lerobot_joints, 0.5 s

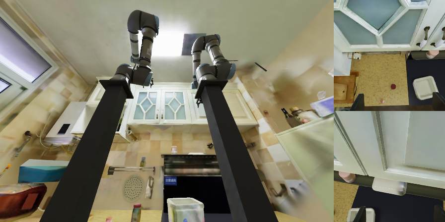R joints -97 -85 -132 -18 104 -14, 497 -437 975, 59 17 -79, 21 -98 -5, 87. L joints -76 -54 -112 -76 83 12, 375 225 1194, 48 -1 -88, -1 -100 1, 88. Camera -459 -25 305, 83 1 55, 0 -100 0
{"right_j1.pos": -97.2, "right_j2.pos": -85.3, "right_j3.pos": -131.8, "right_j4.pos": -17.8, "right_j5.pos": 103.9, "right_j6.pos": -14.1, "right_grip.pos": 99, "left_j1.pos": -75.9, "left_j2.pos": -54.1, "left_j3.pos": -111.7, "left_j4.pos": -76.4, "left_j5.pos": 82.5, "left_j6.pos": 12.2, "left_grip.pos": 100}

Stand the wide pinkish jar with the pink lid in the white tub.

{"right_j1.pos": -81.8, "right_j2.pos": -106.6, "right_j3.pos": -134.6, "right_j4.pos": -9.4, "right_j5.pos": 96.7, "right_j6.pos": -12.8, "right_grip.pos": 100, "left_j1.pos": -75.9, "left_j2.pos": -54.1, "left_j3.pos": -111.7, "left_j4.pos": -76.4, "left_j5.pos": 82.5, "left_j6.pos": 12.2, "left_grip.pos": 100}
